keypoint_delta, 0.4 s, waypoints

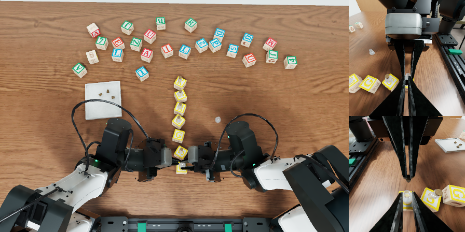R 43 825 152, -91 42 -3, -3 -1 100, 17. L 11 794 154, 91 41 3, 4 -1 -100, 7. Camera 877, 2 94 34, 100 -2 0

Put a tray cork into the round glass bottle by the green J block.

R499506498501503506502504497 L499506499500501505500501496
